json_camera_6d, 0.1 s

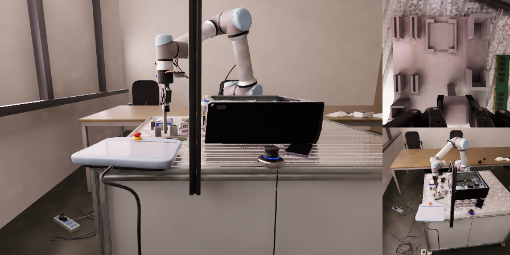R -118 -89 1082, 0 98 20, 30 19 -93, 32. Camera 255, 0 -98 -20
{"arm": {"position": [-0.118, -0.089, 1.082], "rotation": [0.953, -0.063, 0.295, 0.302, 0.192, -0.934], "gripper": 0.032}}

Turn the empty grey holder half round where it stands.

{"arm": {"position": [-0.118, -0.086, 1.082], "rotation": [0.960, -0.059, 0.275, 0.281, 0.193, -0.940], "gripper": 0.000}}
